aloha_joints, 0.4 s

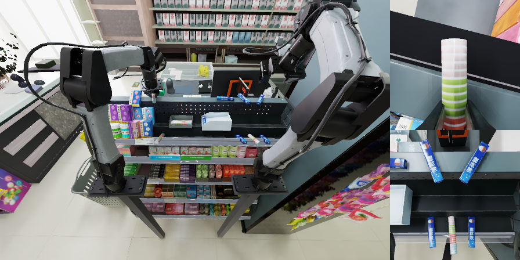R joints -13 77 99 -84 -6 -11, 275 -328 311, 48 -1 -88, -1 -100 0, 98. L joints -18 104 93 -60 -14 -29, 406 191 163, 37 13 -92, 24 -97 -4, 17. Camera -246 -11 559, 71 -2 -71, -2 -100 1
[-0.319, 1.823, 1.630, -1.050, -0.244, -0.504, 0.18, -0.228, 1.338, 1.722, -1.463, -0.097, -0.191, 1.00]

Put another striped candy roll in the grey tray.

[-0.470, 1.542, 1.282, -0.740, -0.117, 0.212, 0.00, -0.228, 1.338, 1.722, -1.463, -0.097, -0.191, 1.00]
